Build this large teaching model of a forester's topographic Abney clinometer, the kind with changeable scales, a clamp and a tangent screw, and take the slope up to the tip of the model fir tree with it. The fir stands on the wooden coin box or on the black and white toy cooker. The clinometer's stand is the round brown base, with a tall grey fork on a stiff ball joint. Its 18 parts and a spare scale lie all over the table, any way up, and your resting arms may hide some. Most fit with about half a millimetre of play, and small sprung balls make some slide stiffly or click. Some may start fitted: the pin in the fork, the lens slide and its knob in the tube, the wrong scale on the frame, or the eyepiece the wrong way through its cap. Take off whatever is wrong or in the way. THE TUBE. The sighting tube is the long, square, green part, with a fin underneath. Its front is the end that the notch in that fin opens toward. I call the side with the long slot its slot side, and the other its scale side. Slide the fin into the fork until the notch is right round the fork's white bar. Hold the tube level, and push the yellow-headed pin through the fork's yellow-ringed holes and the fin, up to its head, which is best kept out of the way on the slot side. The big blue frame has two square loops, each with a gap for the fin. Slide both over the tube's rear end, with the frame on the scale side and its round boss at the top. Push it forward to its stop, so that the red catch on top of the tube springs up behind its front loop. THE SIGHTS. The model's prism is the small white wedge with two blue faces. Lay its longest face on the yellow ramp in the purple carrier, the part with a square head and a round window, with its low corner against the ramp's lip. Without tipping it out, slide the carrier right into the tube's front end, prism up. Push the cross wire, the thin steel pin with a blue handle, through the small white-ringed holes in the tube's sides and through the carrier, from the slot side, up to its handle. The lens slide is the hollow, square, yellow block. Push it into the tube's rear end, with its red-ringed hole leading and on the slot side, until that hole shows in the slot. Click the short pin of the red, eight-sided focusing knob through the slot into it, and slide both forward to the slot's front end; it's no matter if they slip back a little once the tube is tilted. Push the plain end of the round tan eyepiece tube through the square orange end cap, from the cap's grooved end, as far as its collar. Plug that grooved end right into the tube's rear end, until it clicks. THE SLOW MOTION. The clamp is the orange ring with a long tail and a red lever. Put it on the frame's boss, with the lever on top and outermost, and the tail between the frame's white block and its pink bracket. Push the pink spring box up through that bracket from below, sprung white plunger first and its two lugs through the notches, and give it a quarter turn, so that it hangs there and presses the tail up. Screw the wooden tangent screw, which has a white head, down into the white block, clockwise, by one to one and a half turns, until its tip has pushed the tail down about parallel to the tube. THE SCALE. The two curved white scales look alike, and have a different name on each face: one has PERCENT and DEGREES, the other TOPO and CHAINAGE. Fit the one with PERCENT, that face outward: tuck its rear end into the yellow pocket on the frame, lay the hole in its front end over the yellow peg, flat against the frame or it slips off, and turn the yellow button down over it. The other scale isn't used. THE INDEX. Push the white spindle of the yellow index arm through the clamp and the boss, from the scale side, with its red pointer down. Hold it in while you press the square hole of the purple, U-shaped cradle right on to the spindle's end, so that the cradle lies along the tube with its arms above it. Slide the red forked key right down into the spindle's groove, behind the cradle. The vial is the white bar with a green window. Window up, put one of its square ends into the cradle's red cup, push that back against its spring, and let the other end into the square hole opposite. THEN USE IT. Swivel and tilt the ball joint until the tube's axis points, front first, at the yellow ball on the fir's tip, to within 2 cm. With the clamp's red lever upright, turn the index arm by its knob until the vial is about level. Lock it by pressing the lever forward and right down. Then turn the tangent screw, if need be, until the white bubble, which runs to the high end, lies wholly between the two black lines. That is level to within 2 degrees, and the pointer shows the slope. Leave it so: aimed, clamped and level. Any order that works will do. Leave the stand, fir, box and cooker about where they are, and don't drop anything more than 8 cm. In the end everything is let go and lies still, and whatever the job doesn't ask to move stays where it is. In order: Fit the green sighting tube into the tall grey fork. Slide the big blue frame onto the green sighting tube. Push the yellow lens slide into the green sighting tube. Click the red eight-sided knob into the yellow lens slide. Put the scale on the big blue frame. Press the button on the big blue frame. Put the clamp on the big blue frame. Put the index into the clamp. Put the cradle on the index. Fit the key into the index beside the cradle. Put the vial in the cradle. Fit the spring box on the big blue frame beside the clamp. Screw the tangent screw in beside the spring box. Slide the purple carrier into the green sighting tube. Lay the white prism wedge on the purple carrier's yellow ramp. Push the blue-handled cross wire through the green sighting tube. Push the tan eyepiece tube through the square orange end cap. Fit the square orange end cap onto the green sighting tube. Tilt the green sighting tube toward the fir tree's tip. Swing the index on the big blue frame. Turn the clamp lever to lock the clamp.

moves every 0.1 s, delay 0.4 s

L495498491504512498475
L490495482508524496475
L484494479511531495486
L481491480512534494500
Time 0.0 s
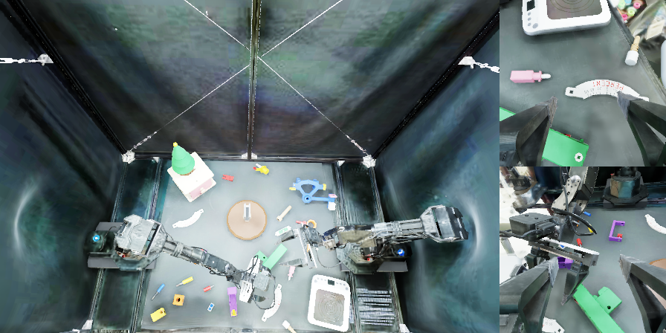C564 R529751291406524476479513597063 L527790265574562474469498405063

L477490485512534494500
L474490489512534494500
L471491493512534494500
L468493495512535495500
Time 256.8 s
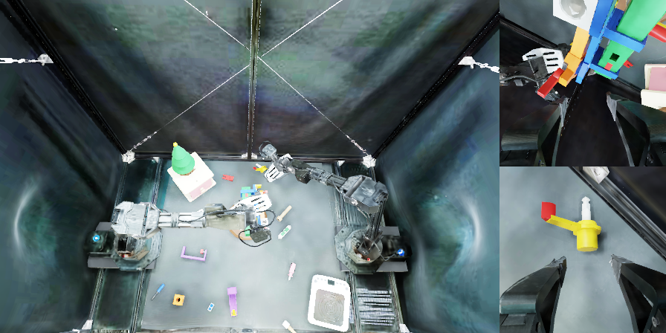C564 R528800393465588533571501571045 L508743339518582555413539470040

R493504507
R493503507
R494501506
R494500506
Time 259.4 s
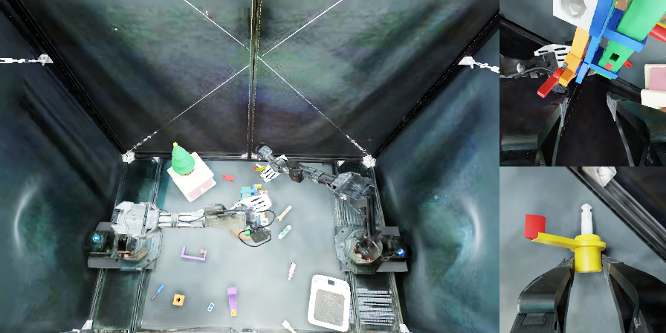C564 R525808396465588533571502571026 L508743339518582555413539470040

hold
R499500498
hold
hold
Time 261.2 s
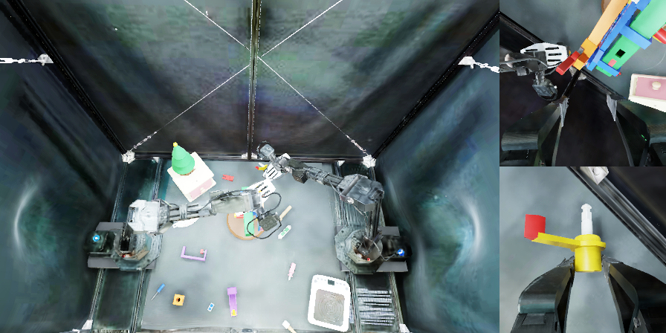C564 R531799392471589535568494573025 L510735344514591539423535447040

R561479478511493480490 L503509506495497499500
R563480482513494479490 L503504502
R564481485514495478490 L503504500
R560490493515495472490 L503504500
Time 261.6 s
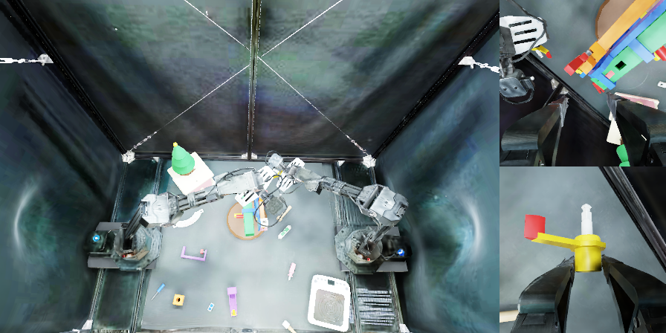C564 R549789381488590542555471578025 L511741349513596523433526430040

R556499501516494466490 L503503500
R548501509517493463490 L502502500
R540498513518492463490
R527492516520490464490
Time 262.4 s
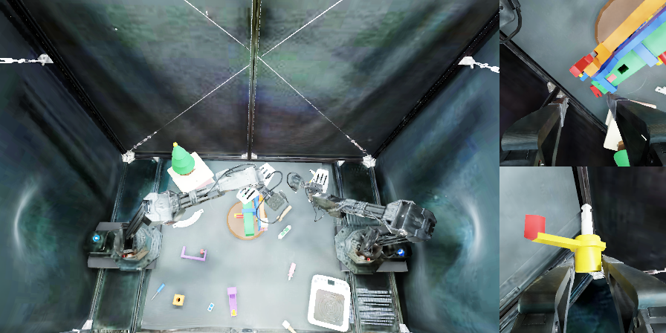C564 R585778379529559576506420560025 L512742350513597522434525430040

R474475503527477477490
R463477495526474480490
R457480488525471483490
R450484479524468487490
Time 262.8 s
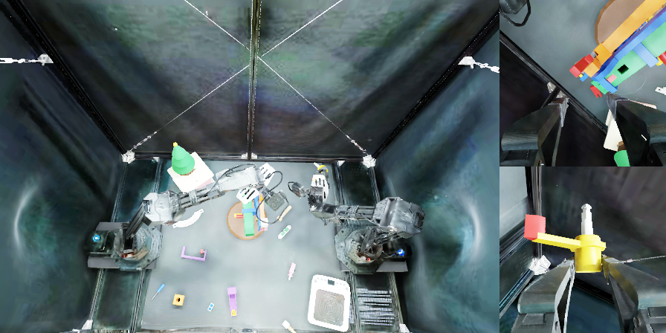C564 R584769383525523594469410530025 L512742350514597522434525430040

R447487472523467490490
R442488467521466494490
R441488465520465499490
R443491461517465503490
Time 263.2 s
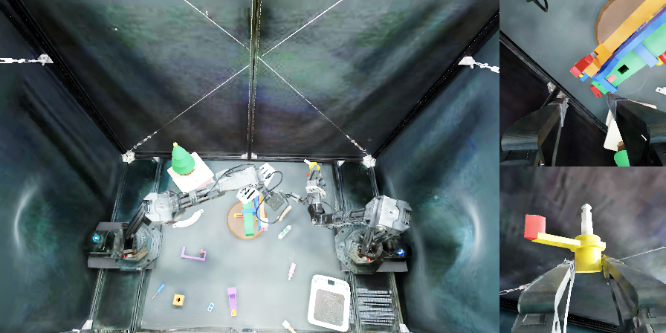C564 R570760379492490599451414488025 L512742350514597522434525430040

R448494458515465505490
R457498459511467506490
R464501461508470507490
R474503468505476506490
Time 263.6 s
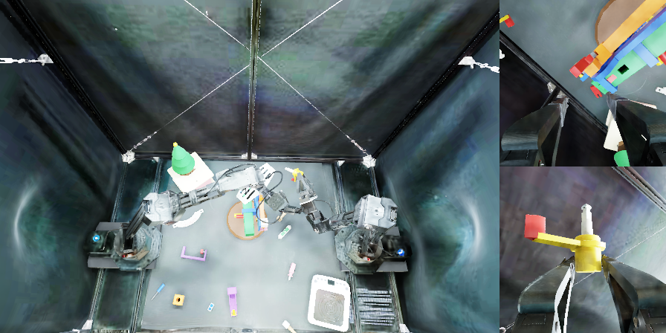C564 R549754367454467582465422449025 L512742350514597522434525430040

R481503473503480505490
R485504482502486504490
R486504489501491503490
R491505496500496501490
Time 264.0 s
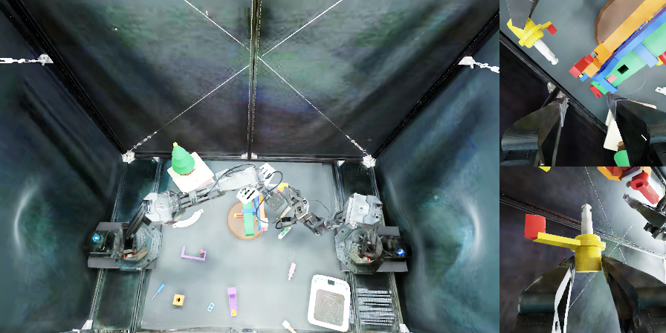C564 R536752352430454556494426433025 L512743350513597522433525430040

R496505499
R498506501
R498506500
R499506501
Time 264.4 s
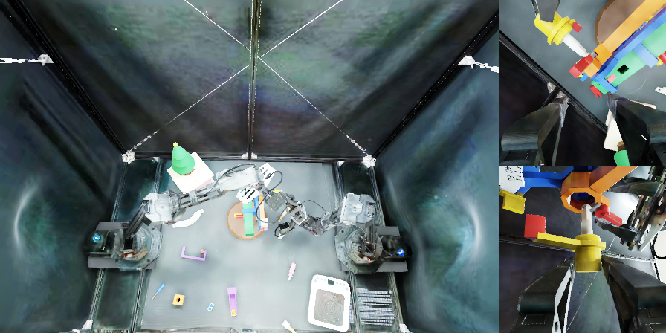C564 R532752346426451545506427431025 L512743350513597522433525430040

R499505501
R499504501
R500503501
hold
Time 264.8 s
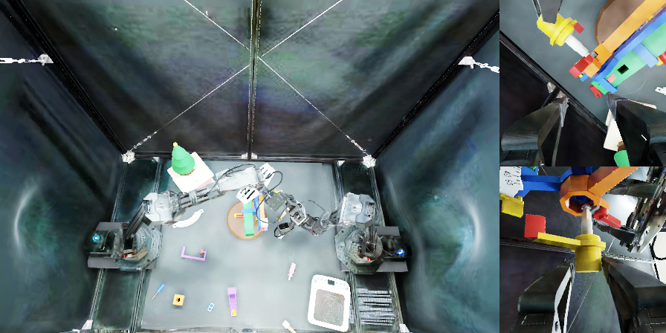C564 R531753346425451545506427432025 L512743350513597522433525430040

hold
hold
R499500500
R498500499499501501490
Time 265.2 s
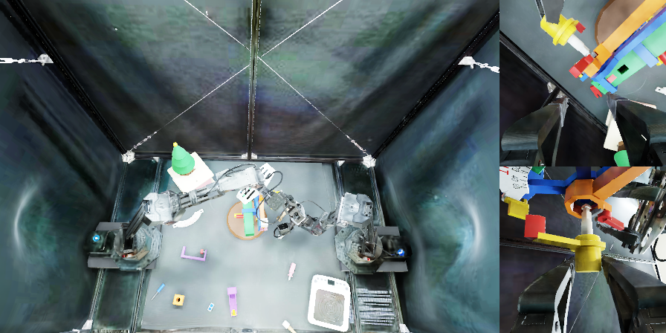C564 R531754346425451545506427432025 L512743350513597522433525430040

R497500499
R497501499
R497501499
R497500500
R497501499
R496500500
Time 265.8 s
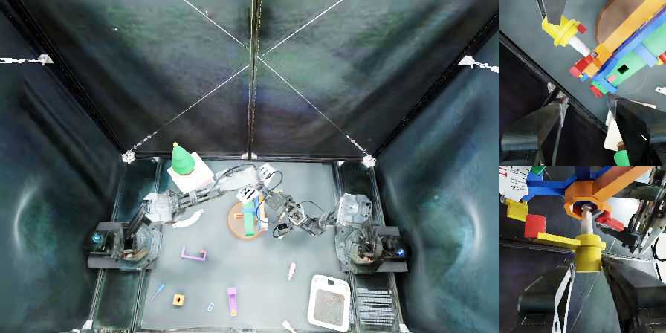C564 R530753346426451546507427432025 L512743350513597522433525430040

R495501499
R493500499
R494501499
R497501500
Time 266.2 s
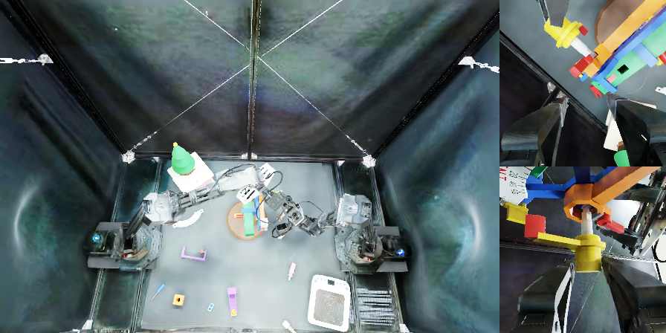C564 R530753346426451546507427432025 L512743350513597522433525430040

hold
hold
hold
R495500499
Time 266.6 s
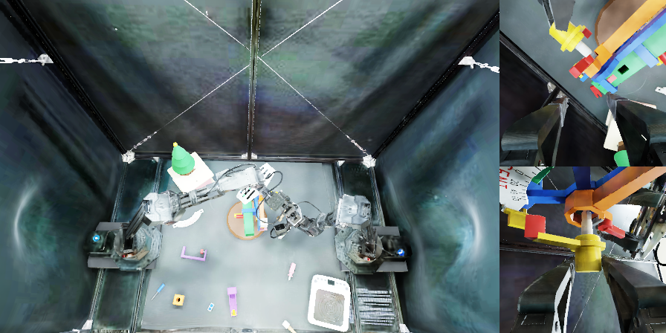C564 R528754346426451546507426433025 L512743350513597522433525430040

R492500499
R490500498
R489500498
R489500499
R490500499
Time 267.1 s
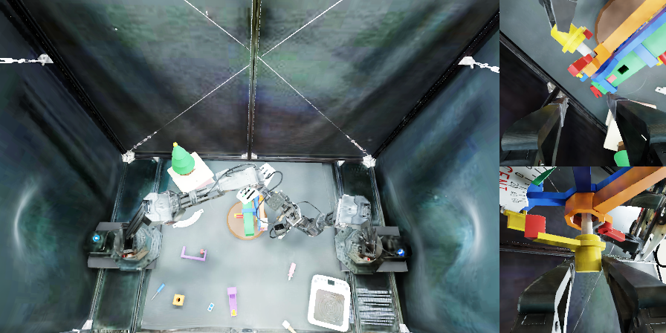C564 R527754346426451546507427432025 L512743350513597522433525430040

R491500499
R492500499
R492499499
R491500499
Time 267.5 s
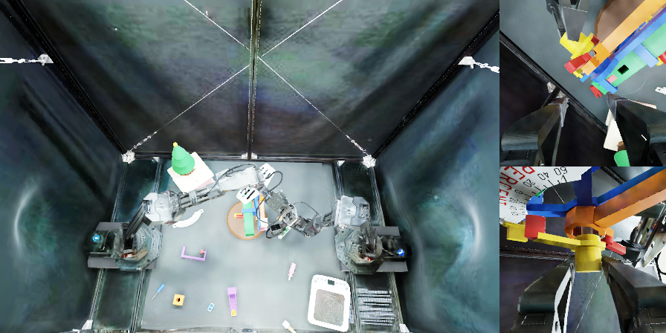C564 R523754345426451546506427432025 L512743350513597522433525430040

R494500499
R497499499
hold
R498500499
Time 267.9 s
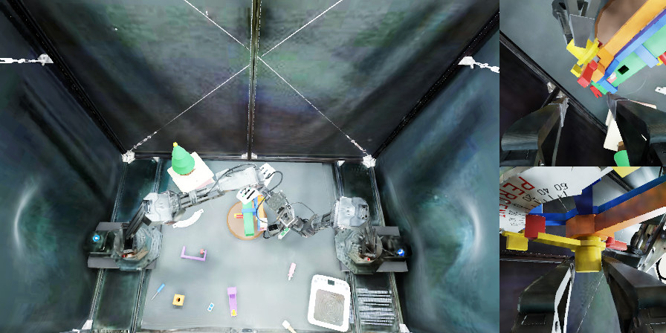C564 R521754345426451546506427432025 L512743350513597522433525430040

hold
L488498494498503502500
L477497487497507504500
L467491482497509504500
L463490480497509504500
L463493480497509504500
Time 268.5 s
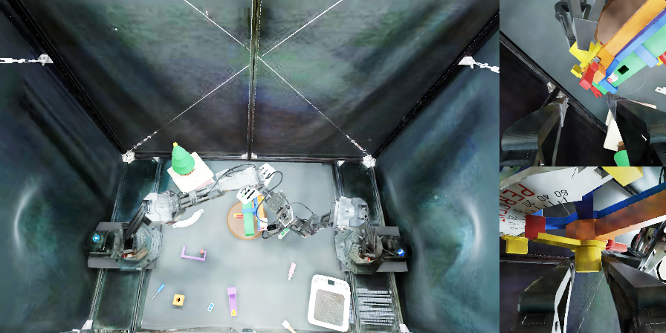C564 R520753345426451546506427432025 L511744349511597521432523430040

L463497477496510504500
L463500477496511504500
L463502478496510504500
L476502484497507502500
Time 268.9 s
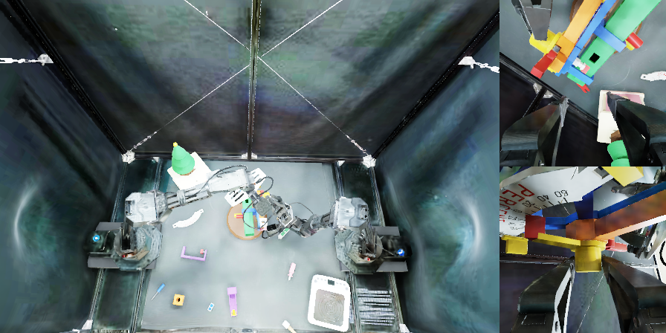C564 R520753345426451546506427432025 L499743344506599516424515437040

L481507484495510504500
L482513482493514507500
L481516480491517509500
L483517480490517510500
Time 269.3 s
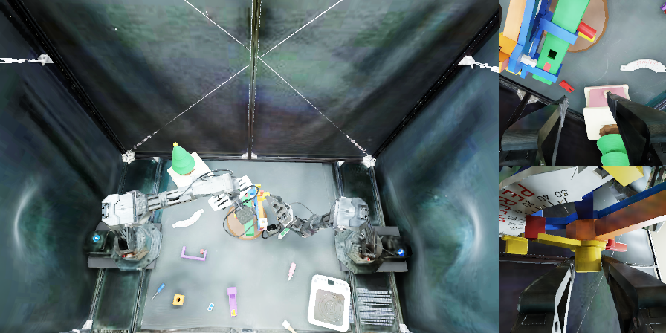C564 R520753345426451546506427432025 L487744337503599511417508445040

L485516481489517509500
L486516481488517509500
L485518481488517509500
L484519481487517508500
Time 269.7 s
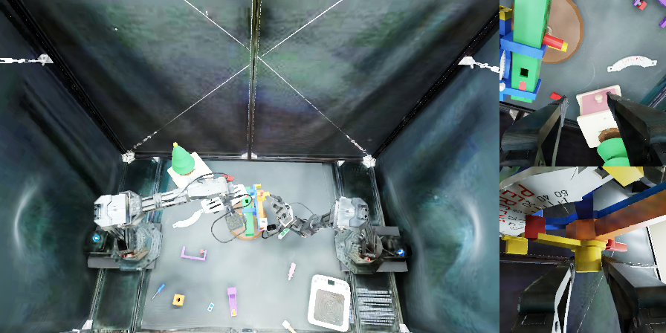C564 R520753345426451546506427432025 L481750332494600502408495462040

L481525481488514507500
L477529481489512507500
L477527483491510505500
L476525483493508504500
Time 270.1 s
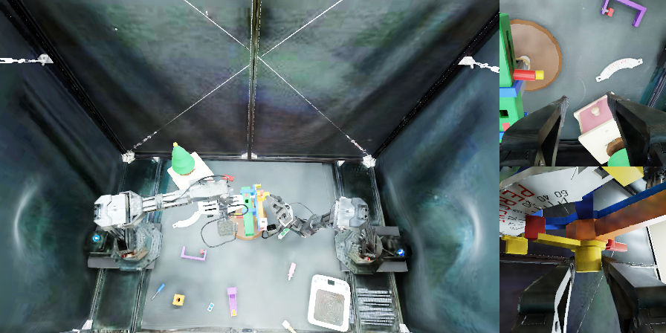C564 R520753345426451546506427432025 L476755325484598490403483484040

L474526483493506503500
L474526483493506502500
L483517487495504502500
L484514488496504502500
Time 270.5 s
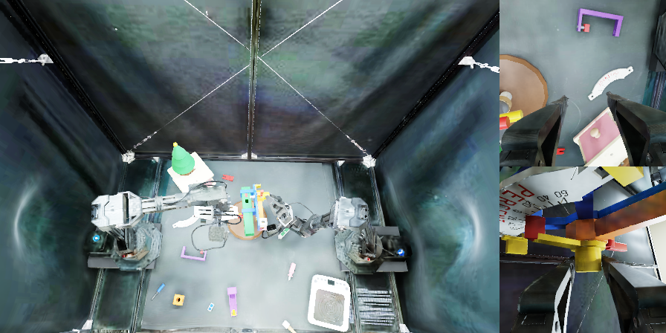C564 R520753345426451546506427432025 L468765320476595482403475499040

L484513488496504502500
L484514489496504501500
L486512489497503501500
L490508492498502501500
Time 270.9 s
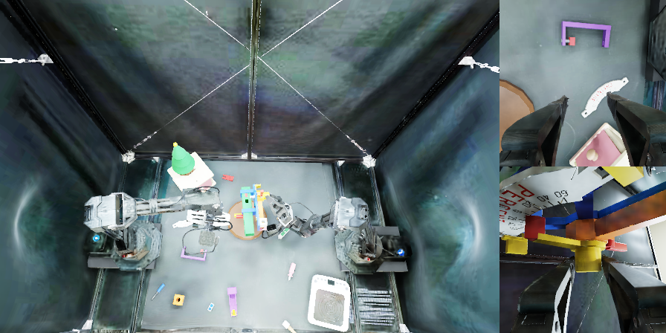C564 R520753345426451546506427432025 L461773316473594478404473505040

L492506493498502502500
L492507493497502502500
L492506493497503501500
L493505493498502501500
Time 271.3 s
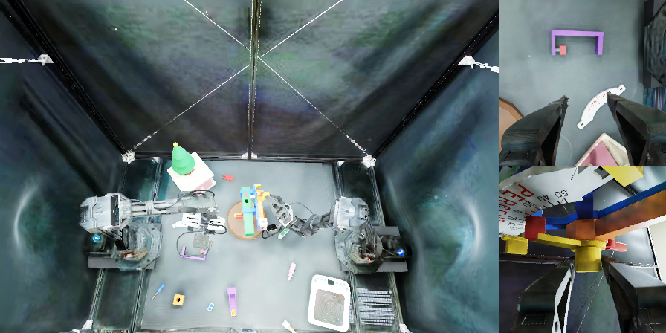C564 R520753345426451546506427432025 L456776313472593476404473508040

L493506494498502501500
L492506493498502502500
L494504494498502501500
L496503495
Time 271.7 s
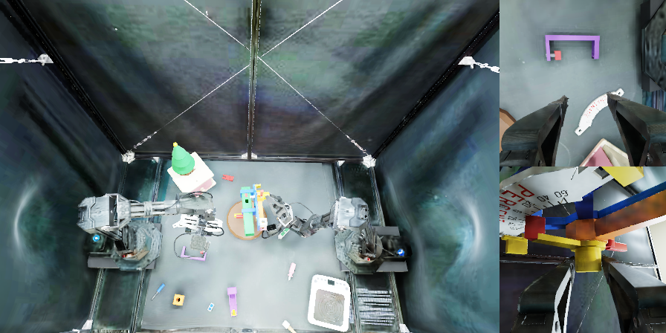C564 R520753345426451546506427432025 L454778312471592475404472510040

L498502496
L499501496
L499501496
L499501496
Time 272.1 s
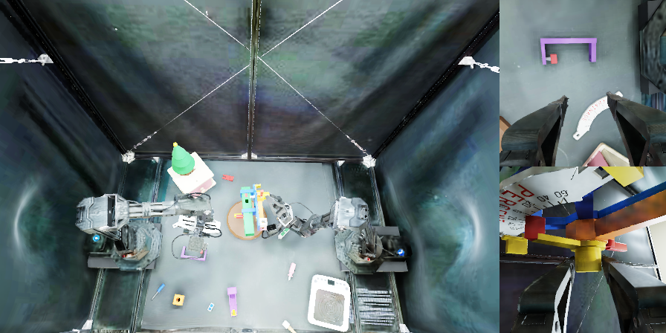C564 R520753345426451546506427432025 L452780311471592475404472511040

L498501497
L498501498
hold
hold
hold
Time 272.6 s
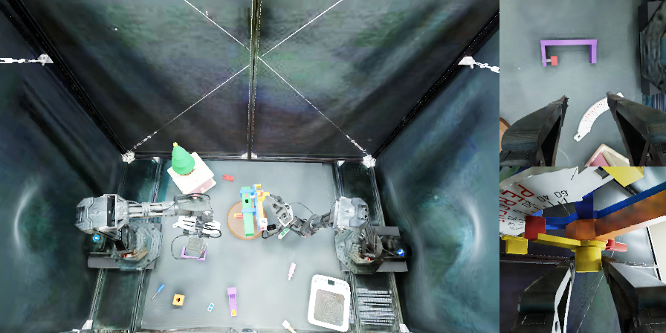C564 R520753345426451546506427432025 L452780311470592474405473512040

R500500499499499500518
R500500499500499500518
R500500499500499500514
R502498500
R502499501
R502499501
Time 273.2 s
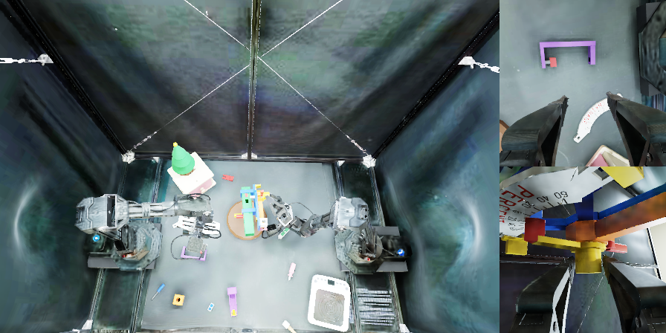C564 R519754345425452546506426432041 L452780311470592474405472512040

R502500501
R507504497
R512507494
R513511493
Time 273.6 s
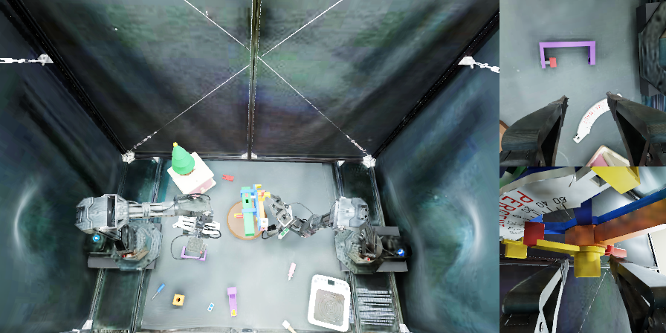C564 R519754345425451545507427432042 L452780310470592474405472512040

R509510493
R508510495
R507509496500501498500
R508510495
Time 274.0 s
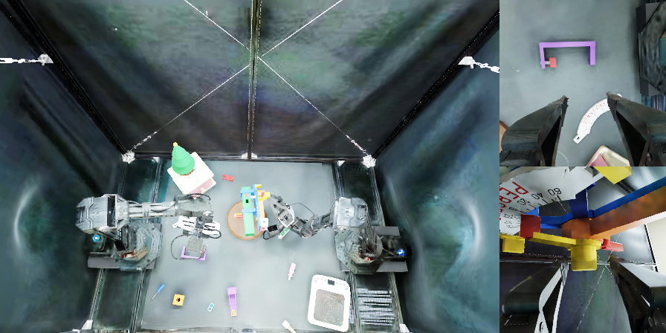C564 R522754343426450545508427432042 L452780310470592474405472512040

R508510495
R508510496
R507510496
R505508497
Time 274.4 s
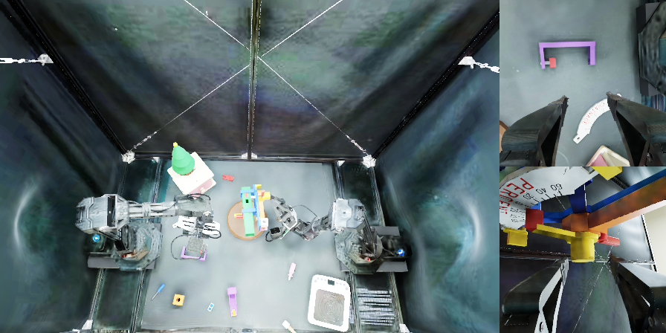C564 R524755342427449546508427432042 L452780310470592474405472512040

R503507498
R502506499
R502506500
R502506499
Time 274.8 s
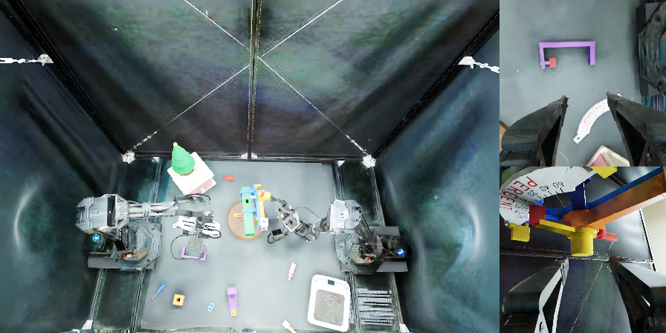C564 R526756341427449546508427432042 L452780310470592474405472512040

R502505500
R501504499
R500503499
hold
hold
